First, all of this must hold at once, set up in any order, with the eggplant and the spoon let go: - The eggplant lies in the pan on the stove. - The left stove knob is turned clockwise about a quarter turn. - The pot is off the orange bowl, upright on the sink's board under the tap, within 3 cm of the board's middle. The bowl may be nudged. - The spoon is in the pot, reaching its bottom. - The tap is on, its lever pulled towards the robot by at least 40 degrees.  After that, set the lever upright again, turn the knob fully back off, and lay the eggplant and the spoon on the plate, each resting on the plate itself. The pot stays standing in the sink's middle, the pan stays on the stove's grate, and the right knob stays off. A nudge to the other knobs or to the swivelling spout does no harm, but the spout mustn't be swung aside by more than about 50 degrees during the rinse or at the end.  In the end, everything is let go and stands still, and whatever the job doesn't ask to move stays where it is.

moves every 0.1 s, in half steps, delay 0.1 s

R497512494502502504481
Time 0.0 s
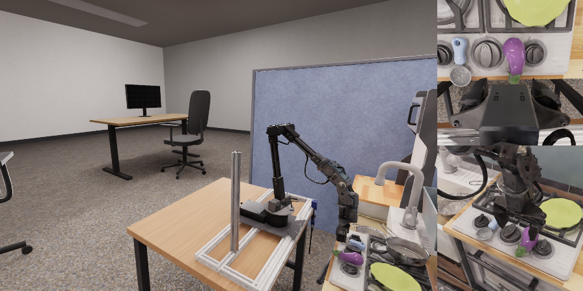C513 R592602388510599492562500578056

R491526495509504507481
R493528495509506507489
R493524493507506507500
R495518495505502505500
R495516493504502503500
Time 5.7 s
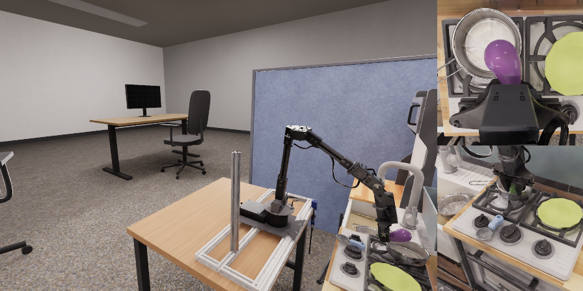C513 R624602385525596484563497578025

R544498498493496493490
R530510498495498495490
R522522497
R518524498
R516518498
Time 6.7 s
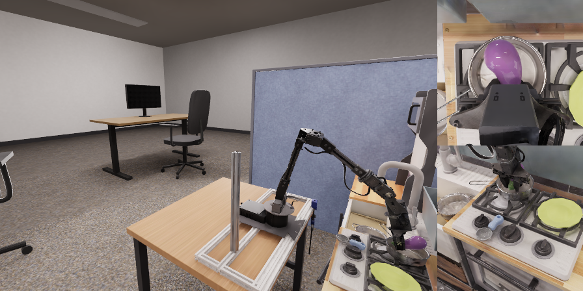C513 R635609385529594481561497579025

R512506498
R508500499
R506496499
R506496497
R506496497
R506496497
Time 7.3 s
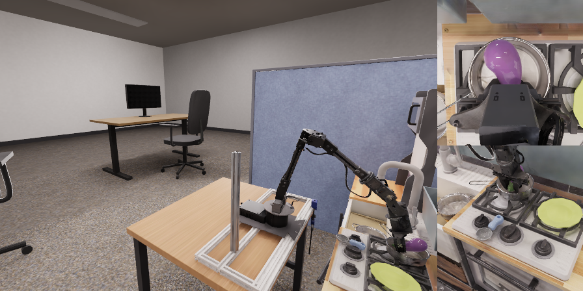C513 R636610385529594481561497579024

hold
hold
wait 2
R502500500500500498514
R500500500500500500509
R500500502500500500505
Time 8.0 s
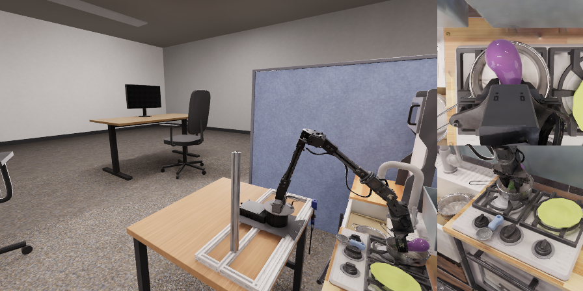C513 R637610384530593480561497579031

hold
hold
hold
R498466516
R498430533
R501442554498500496500
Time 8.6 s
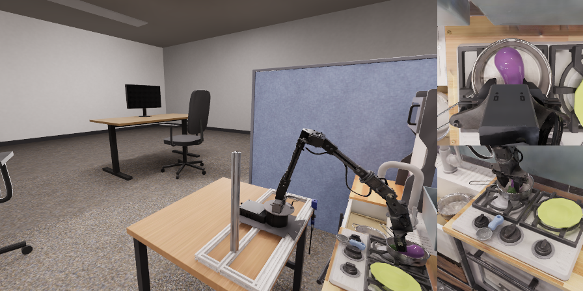C513 R636608386529594481562497579034

R502470566495502495500
R499490573498502496500
R495496575
R495496575498500498500
R495498573496502497500
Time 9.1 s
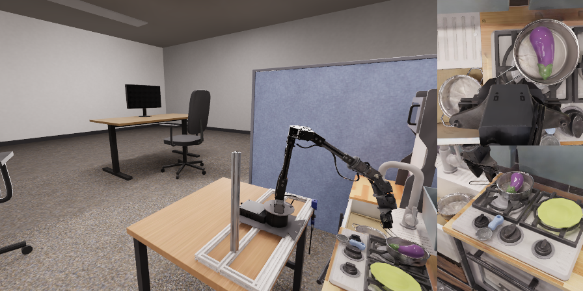C513 R637601403531592477564497577034

R497504573
R501508572498500498500
R503510570498502498500
R510524565498500498500
R516534560496500501500
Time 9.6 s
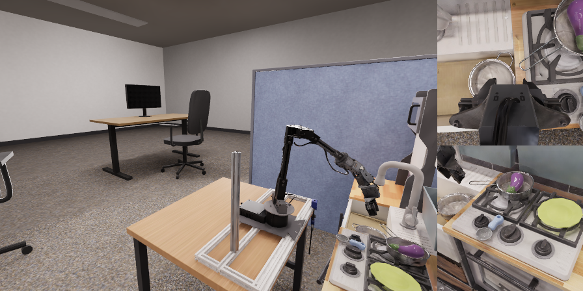C513 R639602421536590474567495574034

R517540556496502501500
R525542551
R532544546498500498500
R529542539
R520528528498500500500
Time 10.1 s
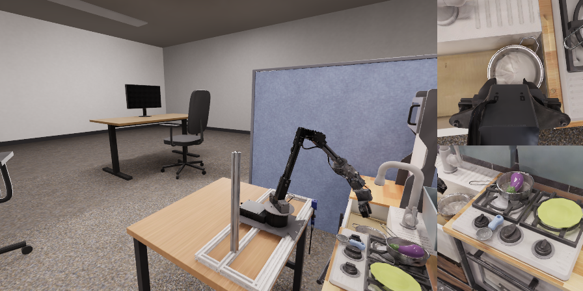C513 R644612433534589471569498572034

R518524516
R519526508
R517528508
R517520508
R515516506
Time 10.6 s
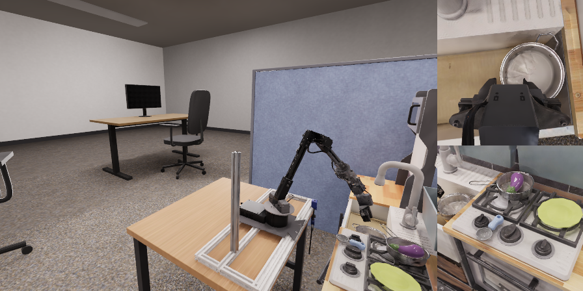C513 R649619437533589469569499572034

R511512505
R511510505
R511510505
R511512505
R509510505
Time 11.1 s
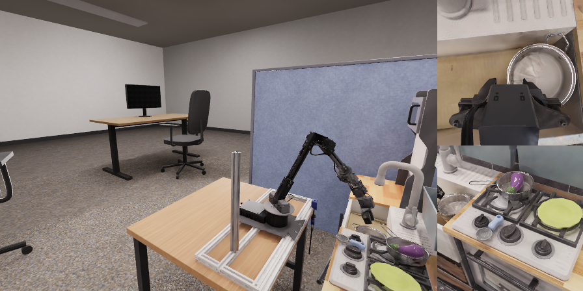C513 R651622438534589469569499572034

R506506503
R502502504
hold
hold
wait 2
R505512495502500498493
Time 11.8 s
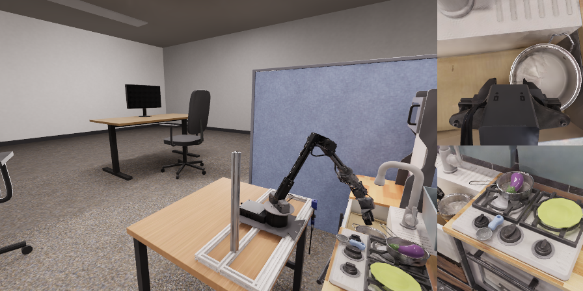C513 R652623438534589470569499572034

R509522491502500498493
R508524487500500500495
R506518487
R506514487
R507514489
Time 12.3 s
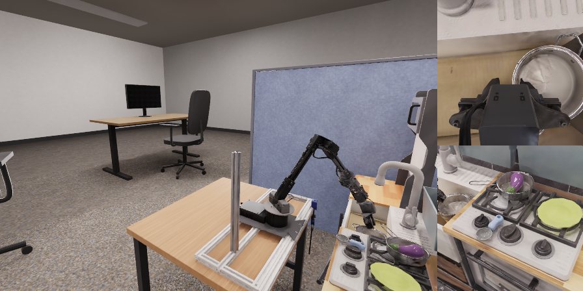C513 R654628438535589471568497573027

R507512489
R505512489
R505510489
R503506492
R503502494
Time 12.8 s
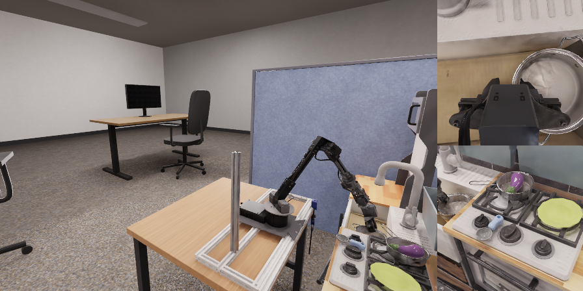C513 R655630436535589471568497573027

R501500496
R501500496
R501500496
R501500496
R499500496
hold
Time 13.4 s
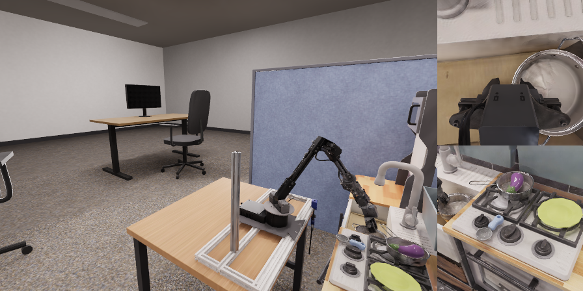C513 R655631436535589471568497573027

R502500498500500500473
R502500500500500500473
R500500500500500500487
R500500500500500500491
R500500500500500500491
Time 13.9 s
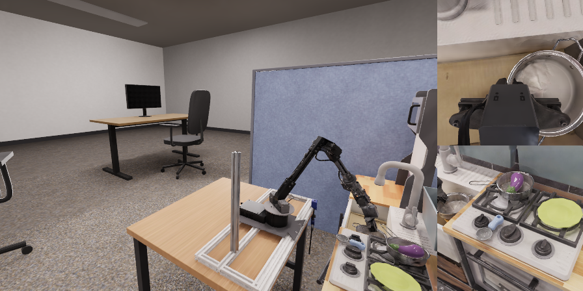C513 R655631436535589470569497572009

R500500500500500500491
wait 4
R503476510
R506450517
R523460539
R542474557500496498492
R543490567500496500492
R541496565498496500492
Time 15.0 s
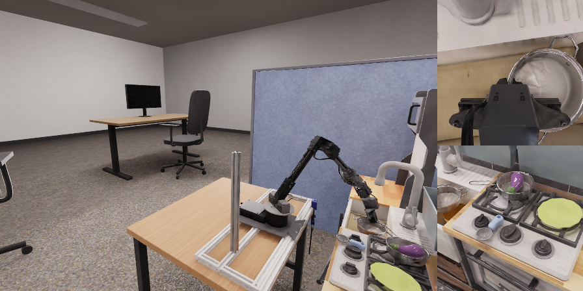C513 R660625444535589471570495571008

R536502562
R537502566
R534514560
R531522556
R514540534
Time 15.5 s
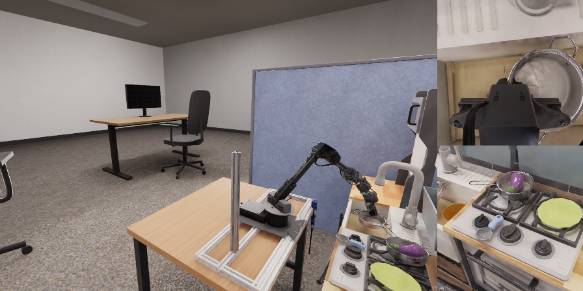C513 R671626458536588470569496572008

R502546514
R497542506
R499522508
R497516504
R496516502
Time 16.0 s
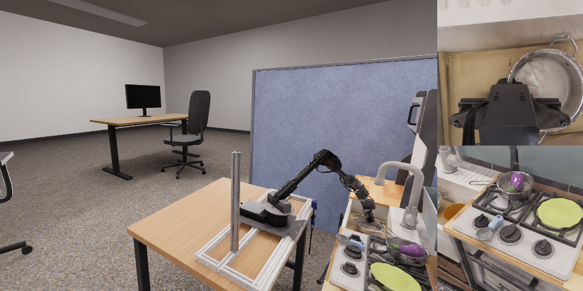C513 R671636461533589470569499573008

R494516501
R494516501
R494514501
R492514501
R492516501
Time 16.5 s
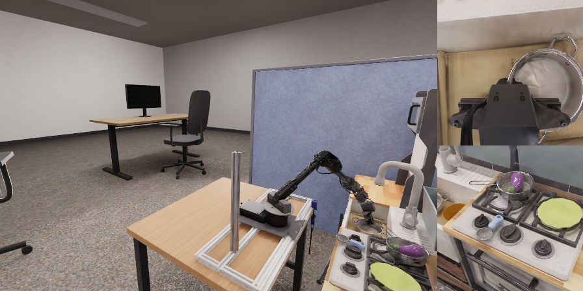C513 R671639461535589471569497573008

R492514501
R494508501
R494508503
R492506503
R492508501
R494508503
R492508503
R494506503
R496506501
R496506501
R496504501
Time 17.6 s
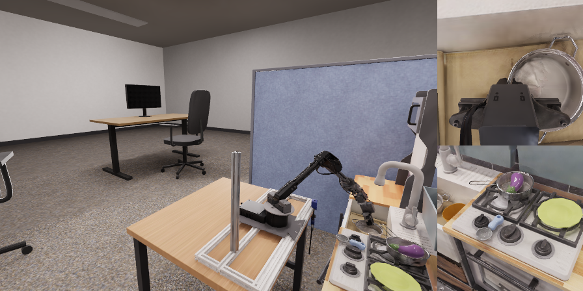C513 R671640461536588471568497573008

R498502498
hold
hold
hold
R498502498500500500540
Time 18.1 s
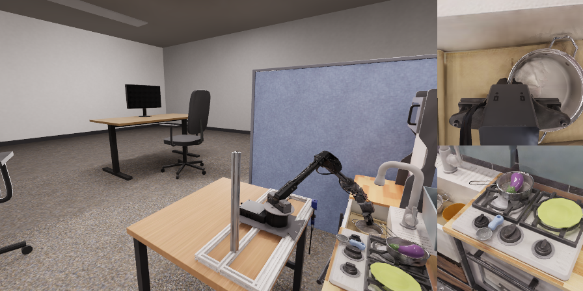C513 R671640461536588470568497574008

R498502498500500500540
R502498500500498500530
R508488503501498496510
R506488503
R504492501
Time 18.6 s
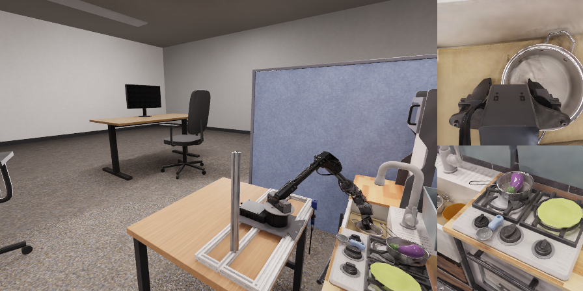C513 R670643460535589470568498573046

R502496500
R483454508
R464412519
R451396496504500503500
R434408474509500509500
R425424447510502513500
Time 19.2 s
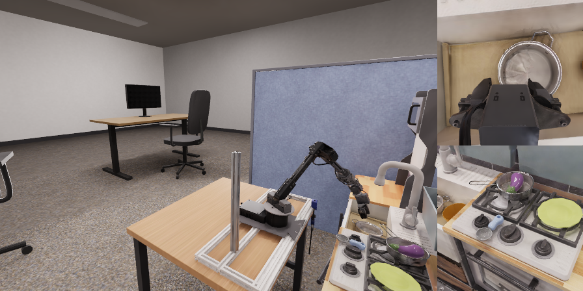C513 R662628461534590473568496573046

R427428435512502513500
R440444439509502509500
R449460450509502505500
R450470454507502507500
R468478468505502505500
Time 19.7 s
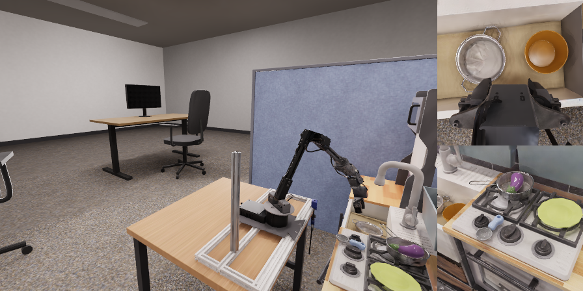C513 R646614447524595480569498573046

R467478466505502505500
R456478457507500507500
R451474448507502507500
R465482464505502505500
R464484468505502505500
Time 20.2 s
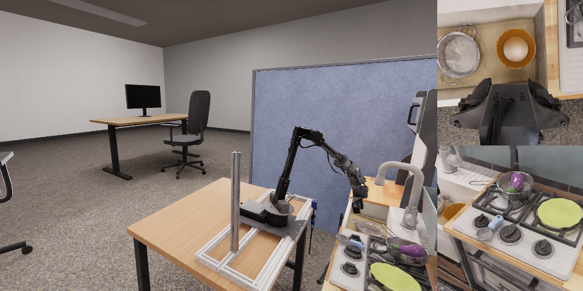C513 R637609436520597485569497572046

R452482458507500507500
R447478446507502509500
R463486464505504507500
R461494467505502505500
R448498458507500507500
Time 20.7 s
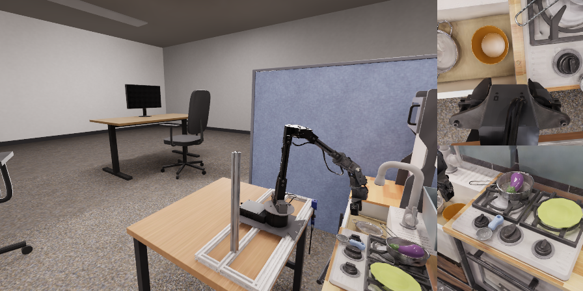C513 R627605427515598490569497573046

R443496447507504509500
R459496465505504507500
R459498467505502507500
R449502460507500509500
R446502456507504509500
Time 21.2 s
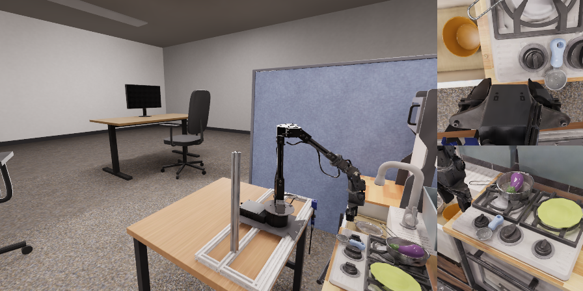C513 R616605416509599494568498573046

R459502467507504505500
R471512477504502503500
R476520485
R478520489
R483518490502502502500
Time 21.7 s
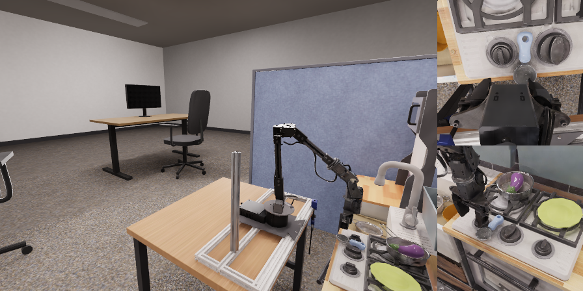C513 R608607409505600498569499572046

R487516494
R489514495
R489514495
R489514493502500504500
R489514495
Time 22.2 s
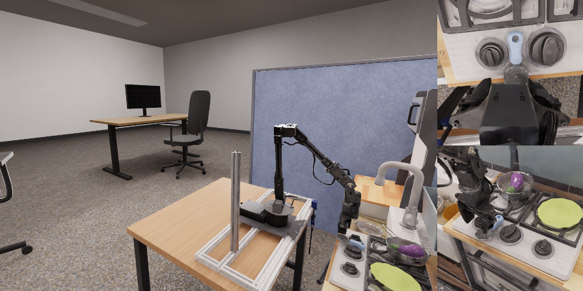C513 R605610407505600498569498572046

R492512497
R494506499
R496504501
R496504502
R498504502
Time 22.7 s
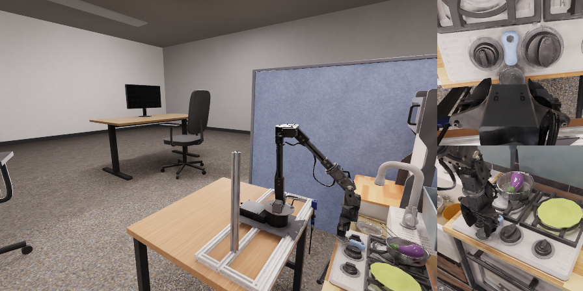C513 R604611406504600499569499572046

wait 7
R498512500
R498522500
R498522500
R500516500
R498514500
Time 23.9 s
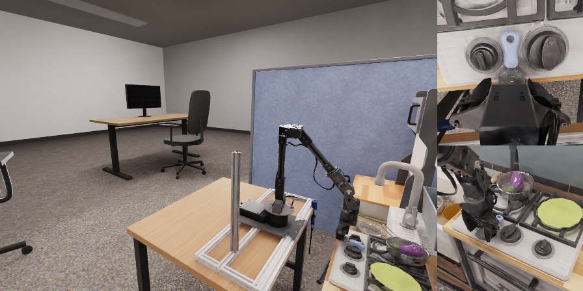C513 R604615406503600499569498572046

R498514500
R500514500
R500516500
R498510500
hold
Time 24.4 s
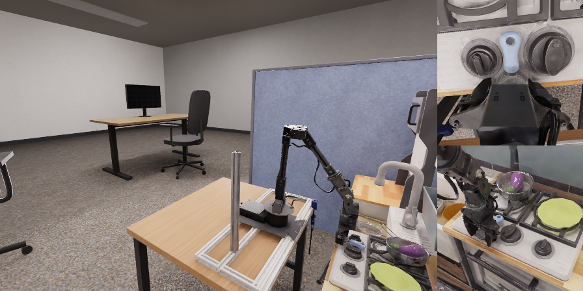C513 R604619406504600499569498572046

hold
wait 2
R500500500500502500492
R500498500500500500492
R498500500500500500484
R500500500500500500484
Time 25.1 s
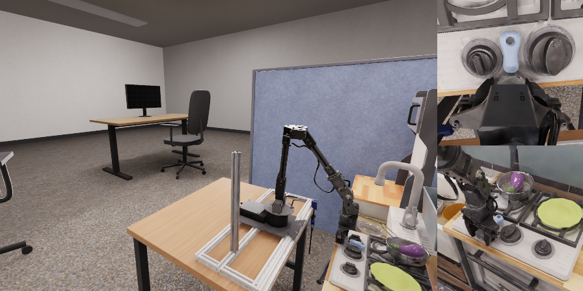C513 R604619406504600499569498572038

R502498500500500500484
R500498500500500500492
R500498500500500500492
R500498500500500500492
hold
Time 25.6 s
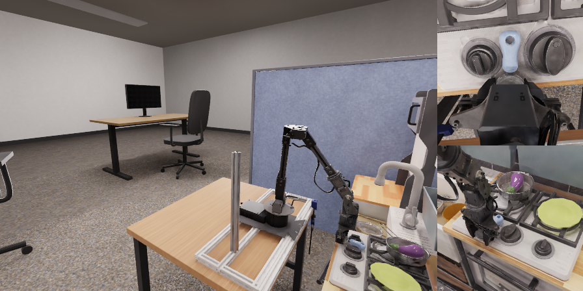C513 R604619406504600499569498572035

hold
R506454503
R511410509
R535426524495492491490
R555462539492486485490
R557482549494482487490
R536488530495488493490
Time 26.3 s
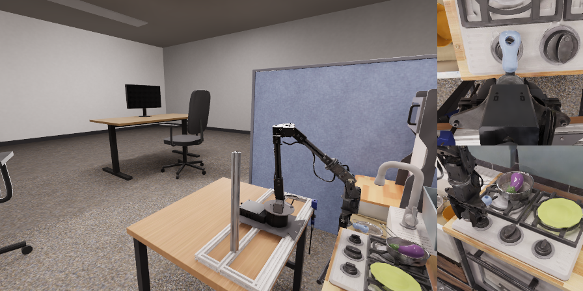C513 R609607413507600499566496575035

R536492530495488493490
R550494542495484489490
R561492551492480485490
R539496533495486491490
R541502533497486492490
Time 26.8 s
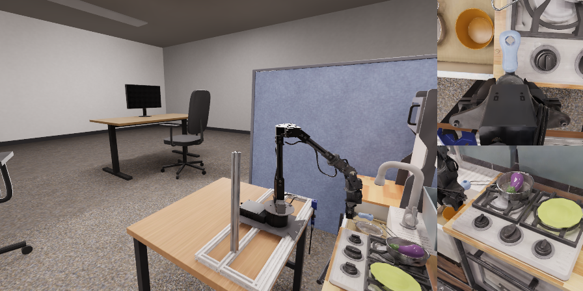C513 R619605422515599496556494583035

R553508540495484489490
R561510549492482487490
R539506533495488493490
R538514529497486490490
R551526534494484487490
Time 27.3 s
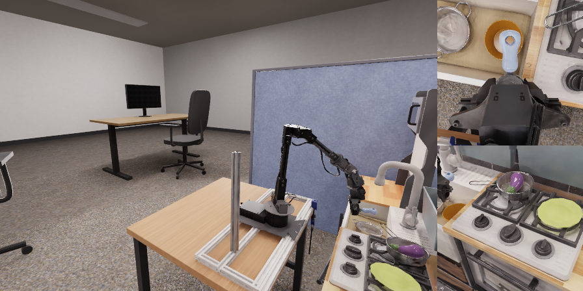C513 R630607430523597495545494589035

R556534543494482487490
R536520530497488492490
R536522528495488493490
R548532532494484487490
R554542542494480487490
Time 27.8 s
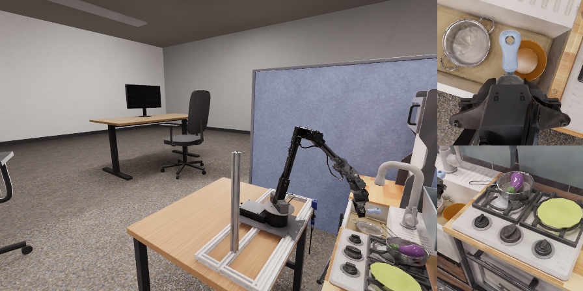C513 R641614437533594494534494594035

R534526526497488492490
R536524528497488492490
R549530534495484489490
R554540542494480487490
R534526530497488492490
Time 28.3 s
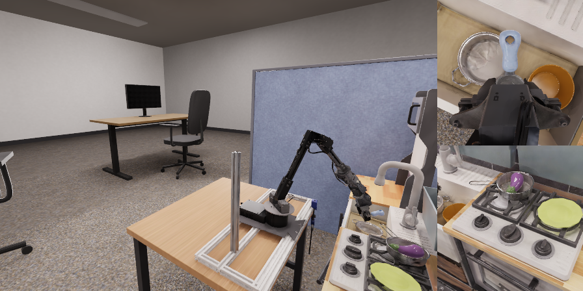C513 R652622444542591494521497598035

R532528526499492494490
R542540531499494494490
R545548535497492494490
R532532526499492496490
R518530518
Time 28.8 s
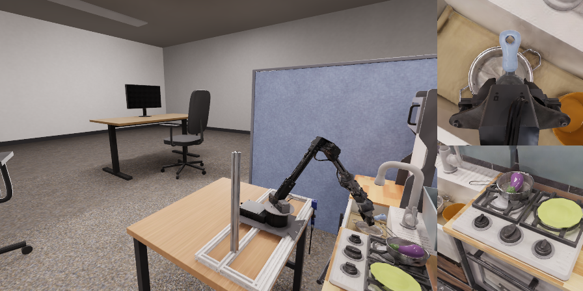C513 R661631450546589495514498599035

R516530514
R512532513
R510526513
R509520511
R507516511
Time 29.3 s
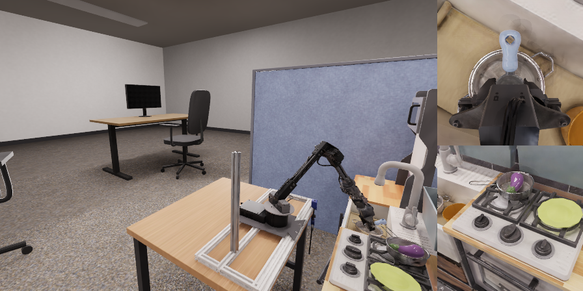C513 R664638452546589496514498599035

R507514511
R507512511
R507512511
R507512511
R505508509
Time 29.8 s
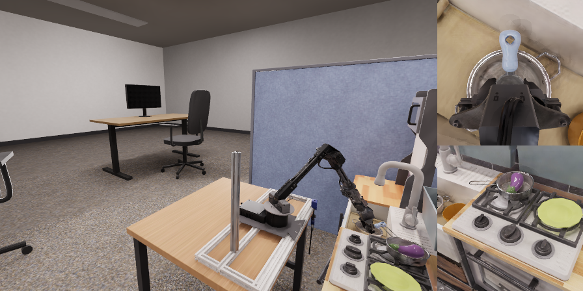C513 R665642452546589496514498599035

R503502508
R505498509
R505498507
R503498508
R503498508
R503500506
R502500504
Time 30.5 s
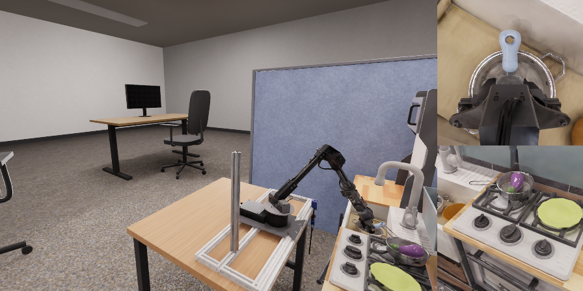C513 R666643453547588496513498599035

hold
hold
hold
R500500500500500500514
R500500502500500500508
hold
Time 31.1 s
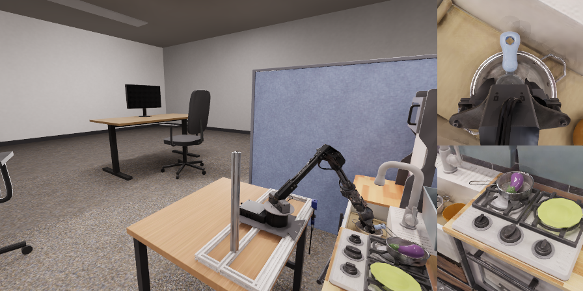C513 R666642454547588496513497599041

hold
hold
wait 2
R494458497
R485416494
R470394484
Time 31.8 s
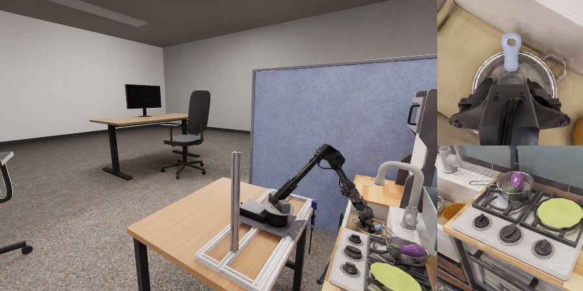C513 R666639454547588497513497599043

R453400476
R434420460501508508500
R427428451504516516500
R426434441505520520500
R426438439507520521500
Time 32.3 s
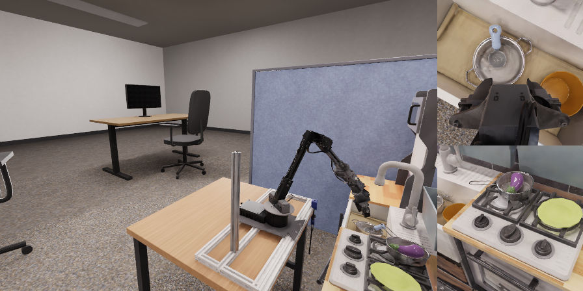C513 R652618447542591496518496598043

R426440439507518521500
R425442437506520519500
R436460438506518517500
R448476440506514515500
R452486442504514516500
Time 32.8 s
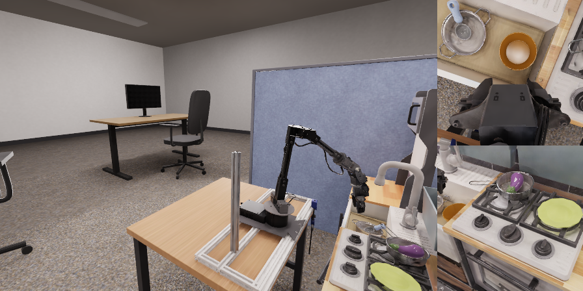C513 R635605432524597496533496594043

R454494439504514514500
R454500437506514515500
R456502437506516515500
R456504437506516513500
R456506439506514513500
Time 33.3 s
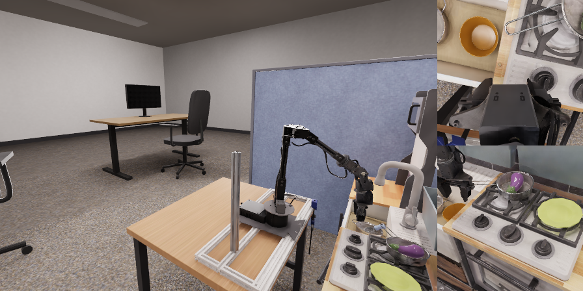C513 R624605417511599497544498590043

R459508445506512513500
R471504465503508510500
R484520486503504506500
R487532496
R488534498
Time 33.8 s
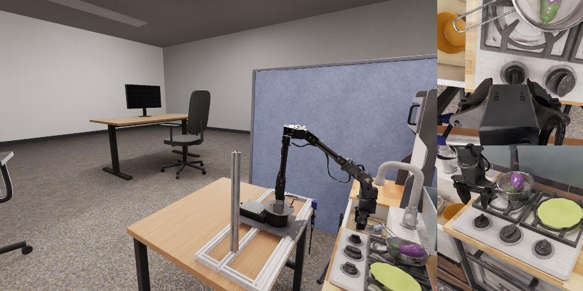C513 R618607407505600498549499587043

R490528497
R492524497
R492520497
R492518499
R492518499
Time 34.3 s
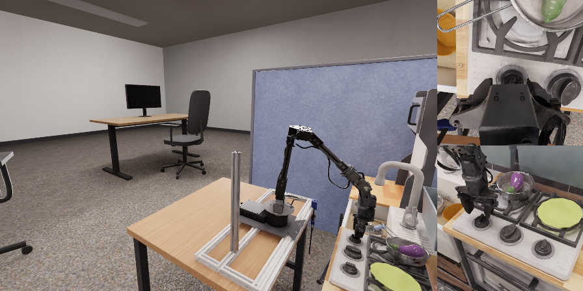C513 R617613407504600499549499587043

R492518499
R492516499
R494508501
R494504501
R494504499
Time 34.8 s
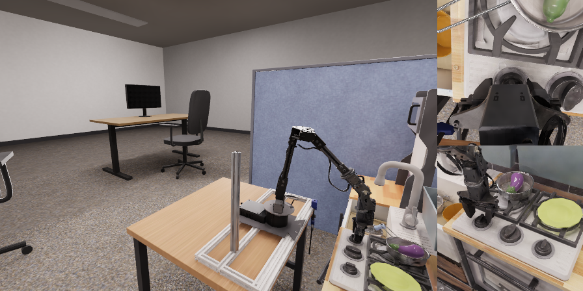C513 R617616406504600499549499587043

R494502499
R494502501
R494502501
hold
hold
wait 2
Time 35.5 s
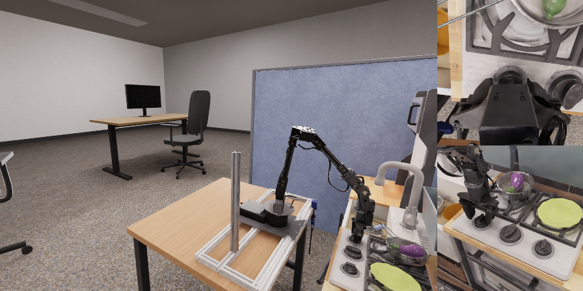C513 R616616406503600499550499587043

R500500500500502500493
R502498500500502500493
R500500500500502500486
R500500500500504500486
R500500500500504500486
R500500500500502500486
